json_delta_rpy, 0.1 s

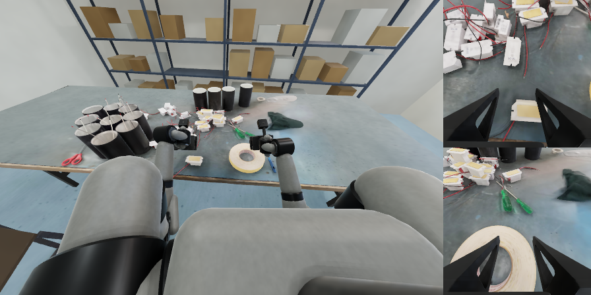R 555 -125 88, 78 12 -62, 15 -99 0, 60. L 524 234 85, 59 -1 -80, -1 -100 1, 67. Base. Camera 64 61 547, 69 0 -72, 0 -100 1

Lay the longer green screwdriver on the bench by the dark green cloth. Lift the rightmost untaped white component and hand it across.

{"right": {"grip": 0.67}, "left": {"grip": 0.76}, "base": {"forward": 4.6, "left": -1.7, "turn_left": 0.0}}
